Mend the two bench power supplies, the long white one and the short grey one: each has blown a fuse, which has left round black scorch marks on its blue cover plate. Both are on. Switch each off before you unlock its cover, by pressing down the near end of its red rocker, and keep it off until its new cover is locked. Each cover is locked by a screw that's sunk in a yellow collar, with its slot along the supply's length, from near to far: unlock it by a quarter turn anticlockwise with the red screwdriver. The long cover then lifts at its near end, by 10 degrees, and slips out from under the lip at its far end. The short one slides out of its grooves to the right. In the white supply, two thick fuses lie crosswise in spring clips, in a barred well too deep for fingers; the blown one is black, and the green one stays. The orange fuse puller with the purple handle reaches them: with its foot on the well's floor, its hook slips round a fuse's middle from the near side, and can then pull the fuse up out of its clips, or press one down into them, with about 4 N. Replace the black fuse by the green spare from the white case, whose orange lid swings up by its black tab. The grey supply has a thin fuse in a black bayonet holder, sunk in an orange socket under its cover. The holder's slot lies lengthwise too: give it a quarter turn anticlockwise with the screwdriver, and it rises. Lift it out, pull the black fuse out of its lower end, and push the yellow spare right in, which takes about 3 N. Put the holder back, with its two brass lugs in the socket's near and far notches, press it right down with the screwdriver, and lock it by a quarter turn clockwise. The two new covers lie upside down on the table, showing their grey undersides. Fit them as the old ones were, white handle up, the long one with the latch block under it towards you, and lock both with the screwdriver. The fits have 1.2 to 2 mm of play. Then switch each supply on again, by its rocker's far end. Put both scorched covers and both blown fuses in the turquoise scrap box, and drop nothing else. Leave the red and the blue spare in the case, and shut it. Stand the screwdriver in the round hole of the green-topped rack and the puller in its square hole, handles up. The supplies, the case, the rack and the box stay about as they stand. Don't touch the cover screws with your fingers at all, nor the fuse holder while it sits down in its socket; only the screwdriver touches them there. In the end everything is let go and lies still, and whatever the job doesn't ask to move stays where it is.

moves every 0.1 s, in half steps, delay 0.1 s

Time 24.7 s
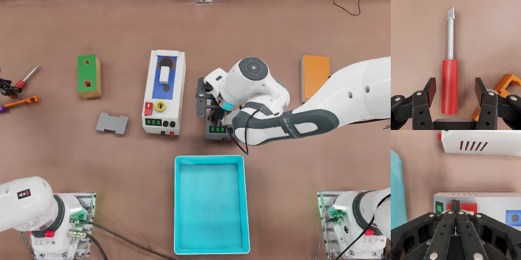C571 R510730340475597502503499600000e613603291 L309756384524591535585498447058e354612305

R510504486 L486530512
R510504486 L484528514504504504500
R510504486 L484526514504504504500
R510504486 L484524514
R510504486 L484524514
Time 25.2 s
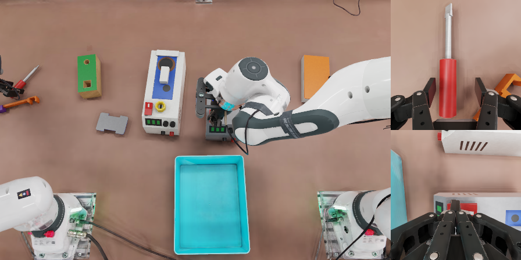C571 R510730340475597502503499600000e613603291 L310758384524591534585498447058e353613307

R510504486 L484522512
R510504486 L486520510
R510504486 L486516508
R510504486 L488512508
R510504486 L490510508
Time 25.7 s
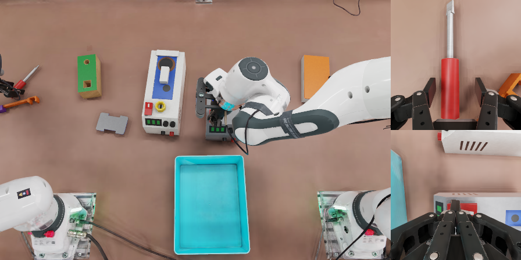C571 R510730340475597502503499600000e613603291 L309760385523591535584499446059e353614308

R510504486 L492508506
R510504486 L494506504
R510504486 L496504502500500500460
R510504486 L498502502500500500460
R510504486 L500500500500500500460
